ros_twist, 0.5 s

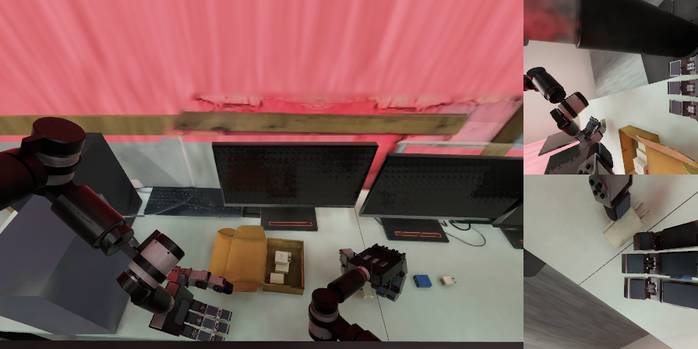R 332 -338 48, -50 -2 -87, 0 100 -2, 19, tips -113 -67 129, -105 -107 129, -68 -107 122, -46 -126 115. L 247 99 156, -12 -99 1, -54 6 -84, 114, tips -111 42 144, -162 175 129, -136 197 129, -109 215 122. Base. Camera 43 -1 882, 69 1 -73, 0 -100 0

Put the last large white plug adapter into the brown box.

right_twist: {linear: {x: -0.001, y: 0.001, z: 0.032}, angular: {x: 0.01, y: -0.01, z: -0.01}}
right_gripper: {position: 0.018}
right_thumb: {thumb_x: 0.000, thumb_y: 0.000, thumb_z: 0.000}
right_index: {index_x: 0.000, index_y: 0.000, index_z: 0.000}
right_middle: {middle_x: 0.000, middle_y: 0.000, middle_z: 0.000}
right_ring: {ring_x: 0.000, ring_y: 0.000, ring_z: 0.000}
left_twist: {linear: {x: 0.000, y: 0.000, z: 0.000}, angular: {x: 0.00, y: 0.00, z: 0.00}}
left_gripper: {position: 0.114}
left_thumb: {thumb_x: 0.000, thumb_y: 0.000, thumb_z: 0.000}
left_index: {index_x: 0.000, index_y: 0.000, index_z: 0.000}
left_middle: {middle_x: 0.000, middle_y: 0.000, middle_z: 0.000}
left_ring: {ring_x: 0.000, ring_y: 0.000, ring_z: 0.000}
cmd_vel: {linear: {x: 0.000, y: 0.000}, angular: {z: 0.000}}
